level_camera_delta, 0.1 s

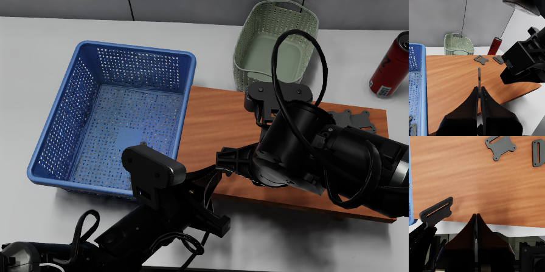R 89 508 226, 3 95 31, 100 -1 -7, 0. L 14 512 217, 62 34 71, 78 -29 -55, 3. Camera 691, 0 88 48, 100 0 0

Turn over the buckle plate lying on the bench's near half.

R500500500500500500501 L499495500545522549497
